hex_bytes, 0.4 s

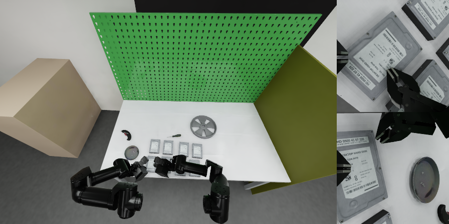R -126 1245 363, -68 69 25, 34 -1 94, 0. L -214 1237 331, 31 91 27, 66 0 -75, 4. Camera 1299, 0 79 62, 100 0 0

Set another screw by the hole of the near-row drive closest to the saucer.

7CF7DC82C81480F7F7FFF7D4870860800800800FFF
